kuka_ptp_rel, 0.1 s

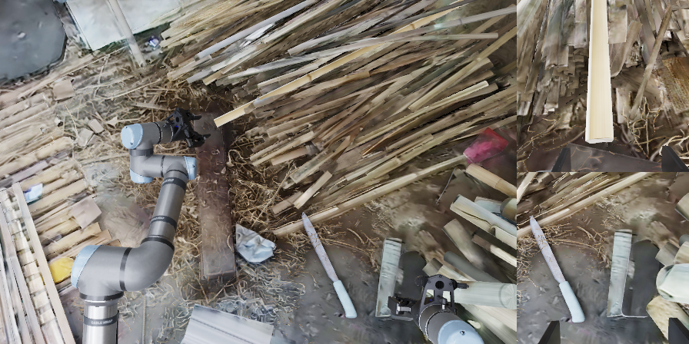R joints -71 -53 -112 -78 82 15, 369 -358 418, 47 2 -88, 2 -100 -1, 87. L joints 93 -30 47 -151 -129 50, 961 308 186, 56 -61 -56, -81 -53 -23, 76. Camera 81 2 1591, 45 5 -89, 12 -99 0

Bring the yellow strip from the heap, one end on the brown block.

L: PTP_REL {A1 -0.20, A2 0.36, A3 -0.55, A4 0.17, A5 0.29, A6 0.05}
L: GRIP(66.3)
